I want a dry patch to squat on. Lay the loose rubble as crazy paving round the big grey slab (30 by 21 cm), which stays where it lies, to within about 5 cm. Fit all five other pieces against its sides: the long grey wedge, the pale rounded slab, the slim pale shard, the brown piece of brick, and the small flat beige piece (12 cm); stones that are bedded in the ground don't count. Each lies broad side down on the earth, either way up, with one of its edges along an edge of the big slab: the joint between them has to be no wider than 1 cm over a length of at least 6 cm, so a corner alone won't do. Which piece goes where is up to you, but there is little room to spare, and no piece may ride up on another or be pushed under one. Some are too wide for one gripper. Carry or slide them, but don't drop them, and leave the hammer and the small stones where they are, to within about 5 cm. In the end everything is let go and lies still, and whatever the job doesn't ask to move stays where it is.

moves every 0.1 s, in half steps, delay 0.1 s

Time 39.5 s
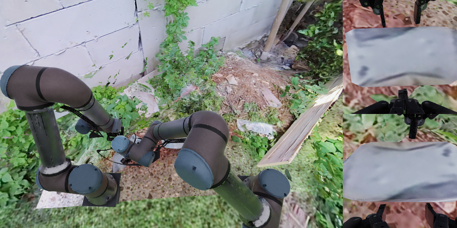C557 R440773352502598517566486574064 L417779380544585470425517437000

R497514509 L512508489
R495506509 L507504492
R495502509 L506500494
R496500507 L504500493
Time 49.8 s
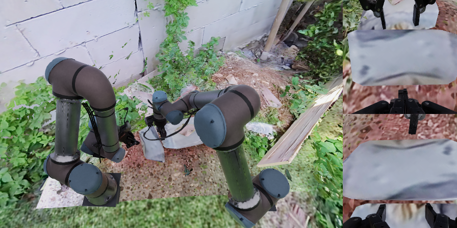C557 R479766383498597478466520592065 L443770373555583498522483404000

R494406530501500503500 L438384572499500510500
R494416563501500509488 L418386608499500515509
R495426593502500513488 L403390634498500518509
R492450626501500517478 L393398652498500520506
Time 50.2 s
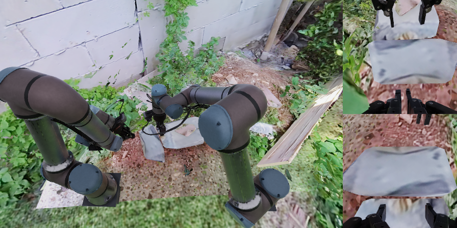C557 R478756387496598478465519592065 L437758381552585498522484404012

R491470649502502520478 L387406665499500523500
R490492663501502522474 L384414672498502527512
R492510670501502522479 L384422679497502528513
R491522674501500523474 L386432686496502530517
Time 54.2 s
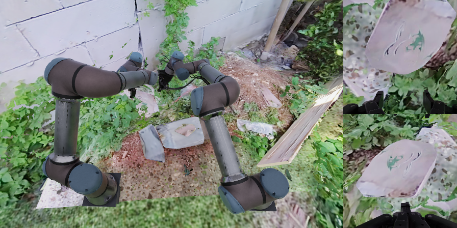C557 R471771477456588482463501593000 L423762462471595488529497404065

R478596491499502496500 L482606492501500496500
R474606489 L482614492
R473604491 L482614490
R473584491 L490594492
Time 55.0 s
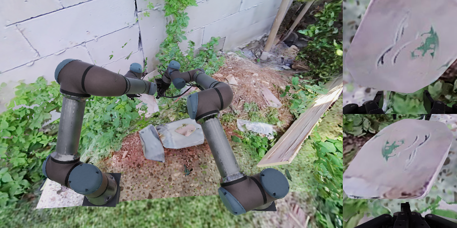C557 R467790475458589482464502593000 L420782461473596489529497404065

R485506495 L510514501
R487500496 L509506503
R488498498 L509502503
R488496498 L511502504
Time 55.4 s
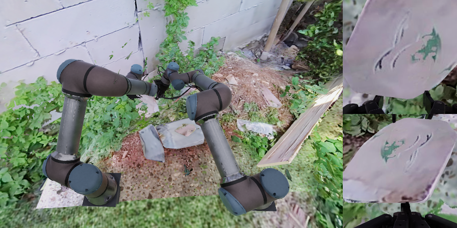C557 R465792474458589482464502593000 L421784461472595489529497404065

R488494498 L511500504
R490488499 L511496504
R488482498 L513490504
R487470500 L515478507
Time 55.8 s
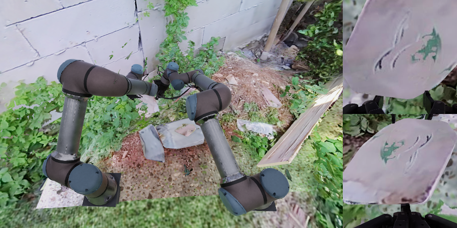C557 R465792474458589482464502593000 L421784461472595488529497404065

R485456501 L514468509
R486430504 L515444511
R488410504 L519424513
R489410503 L520422511
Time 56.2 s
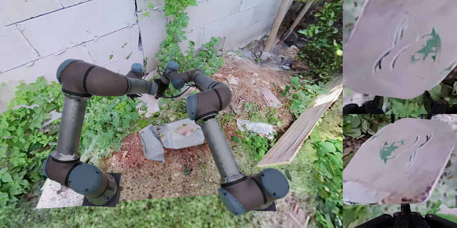C557 R465789474459589482464503593000 L422781461472595488529496404065

R489418501 L520428511
R488438498 L518448508
R486456498 L516464508
R487468496 L515478507
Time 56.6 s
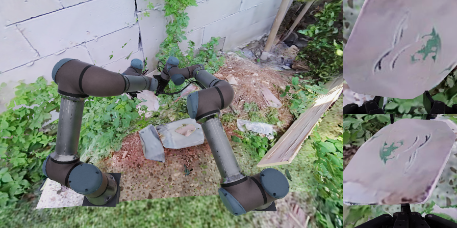C557 R465781475459589482464503593000 L422774462472595488529496404065

R485476495 L515486507
R485482495 L515490507
R485484495 L515492507
R484484497 L515492507
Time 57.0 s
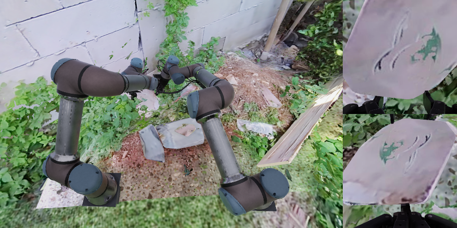C557 R466780475459589482464503593000 L422772462472595488529496404065

R484484497 L515492507
R484484497 L515494507
R484484497 L515494507
R484484497 L515494507
R484484497 L515494507
R484484497 L512494508
R484484497 L512494508
R484484497 L512494508
R492482493 L520492502
R499480491501496503500 L528490497501498496500
R521474482498490499500 L552486482500494494500
R540470473497486497500 L575482466499488491500
R570468460494480494500 L607480445496482488500
R592464450492476491500 L633480430494478487500
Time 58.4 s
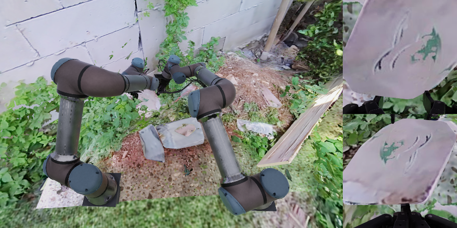C557 R469778474460590480462504592000 L426771459473595486531495405065

R612468442490472491500 L652484416492474485500
R622470437491470489500 L667488408492470485500
R630478433491468489500 L675494404493468483500
R632482432492466487500 L680498402493468483500
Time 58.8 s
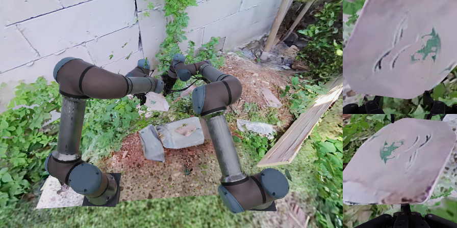C557 R481776469466590474454508588000 L439770451478596481539491408065

R632490432492466487500 L680504402493468483500
R630494431492468487500 L681508404494468481500
R616496435492470487500 L666510414496472482500
R604498442493474489500 L651510426495474484500
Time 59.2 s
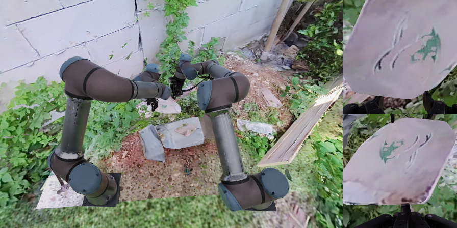C557 R498775461476591467443514581000 L459771438487596475551485415065

R577498452494480492500 L619506445498480487500
R555496461496484494500 L595502462499484489500
R532496473497490497500 L566500480501490492500
R513494481496494499500 L545498492502494494500
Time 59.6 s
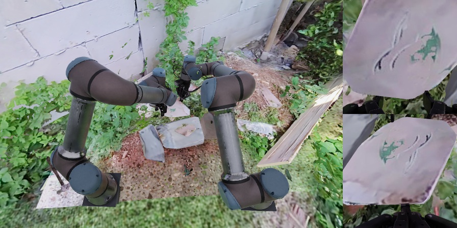C557 R512776455485592463436519574000 L475773428495596472559480421065

R502494486 L529496501502496494500
R495494490 L522496505
R490494491 L516496508
R488494492 L516496509
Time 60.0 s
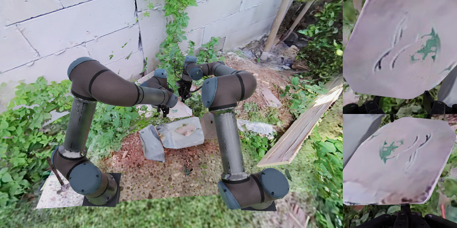C557 R514776454486591462434520573000 L478773426497596471560479423065

R488494492 L513496511
R488494492 L513496511
R488494492 L513496511
R488494492 L513496511
R488494492 L513496511
R488494492 L513494511
R488494492 L513494511
R488494492 L513494511
R488494492 L513494511
R489498484 L513498504
R490502478 L516502497
R491514476 L516514497
R489524475 L516524497
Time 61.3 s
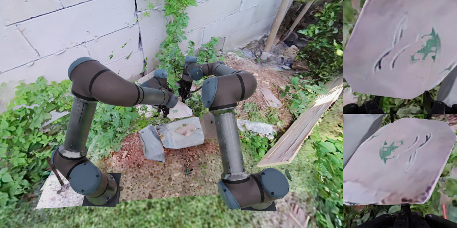C557 R515776454486591462434521573000 L479773426497596471560478423065

R488524479 L513524500
R487522483 L511522504
R485520482 L511518506
R486516485 L511514506
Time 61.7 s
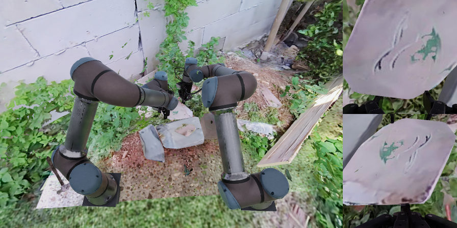C557 R515778453486591462434520573000 L479776425497596471560479423065

R485514487 L510510508
R485514487 L510508508
R485512489 L512508508
R485512489 L512508508
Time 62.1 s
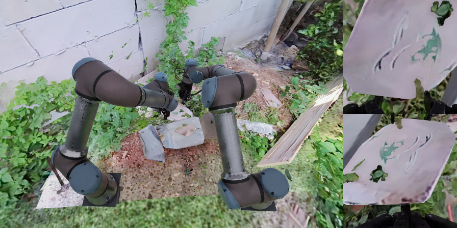C557 R515780452486591462434520573000 L479778424497596471560478423065

R485512489 L512508508
R485512489 L511508510
R485512489 L511508510
R485512489 L511508510
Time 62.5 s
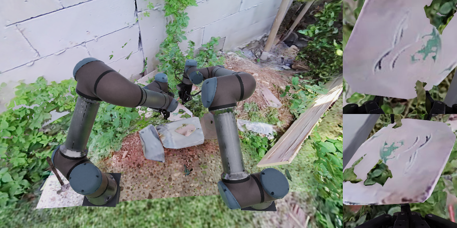C557 R515782452486591462434520573000 L479780424497596471560478423065

R485512489 L511508510
R485512489 L511508510
R485512489 L511508510
R485512489 L511510510
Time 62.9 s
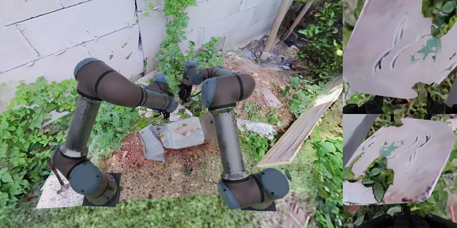C557 R515783452486591462434520573000 L479781424497596471560479423065

R500500500500500500500 L500500500500500500500
R500500500 L500500500
R500488500 L500498500
R500478500 L498496499
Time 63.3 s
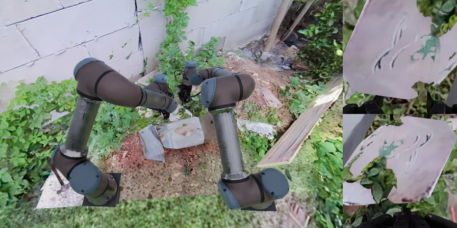C557 R515784452486591462434520573000 L479781424497596471560478423065

R500478500 L498486499
R503478503 L495486496
R504482508 L492486493
R509488511 L487488489
R511488516 L485490489
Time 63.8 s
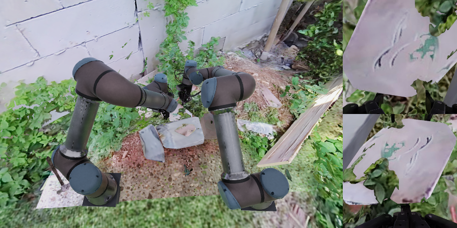C557 R515783452486591461434521573000 L479780424497596471560478423065

R511478516 L485480493
R508468515 L489470496
R504436518 L489438503
R503404522 L487408506
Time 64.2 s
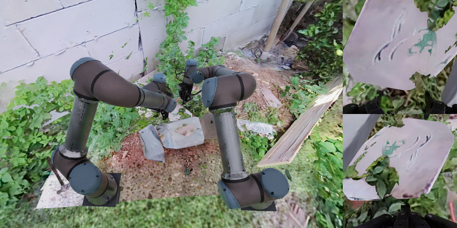C557 R517781453486591461434521573000 L477778423498596471560478423065

R503378524 L490384511
R504362527 L491366514
R503376522 L496380513
R503396518 L496400511
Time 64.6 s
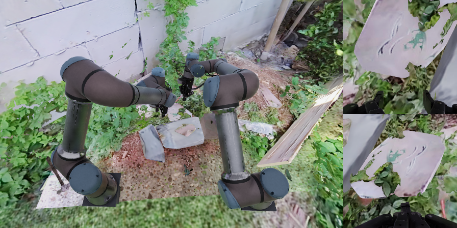C557 R517771455486591461434521573000 L476768423497596471560478423065

R502428513 L497432508
R501454509 L499458504
R500472506 L499476504
R501482504 L499488502
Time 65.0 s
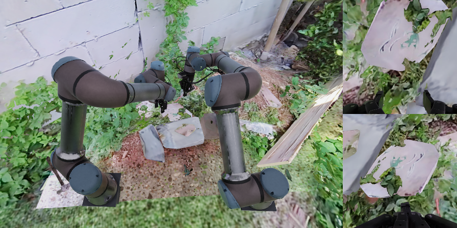C557 R517760457486591461434521573000 L476756424497596471560478423065

R499488504 L499492502
R499490504 L499496502
R499490504
R499492504
R499492504
R499492502
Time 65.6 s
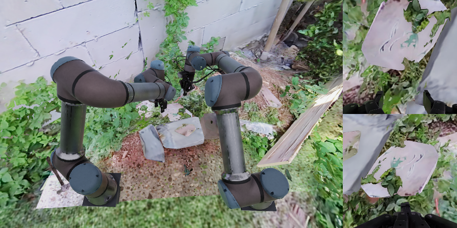C557 R517759457486591461434521573000 L476755424497596471560478423065

R499494502
R499494502
R499496502
hold
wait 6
